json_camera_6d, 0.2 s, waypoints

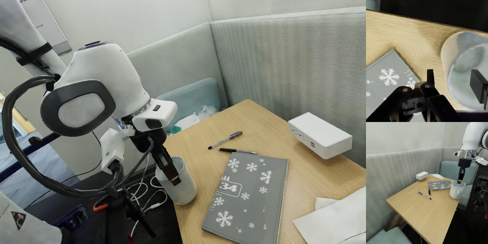R -28 139 504, 37 80 48, -39 -34 86, 46. Camera 472, -37 -79 -48
{"arm": {"position": [-0.028, 0.139, 0.504], "rotation": [-0.845, 0.500, -0.187, -0.389, -0.336, 0.858], "gripper": 0.046}}

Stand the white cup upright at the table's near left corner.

{"arm": {"position": [-0.022, 0.147, 0.507], "rotation": [-0.845, 0.501, -0.188, -0.388, -0.332, 0.860], "gripper": 0.046}}
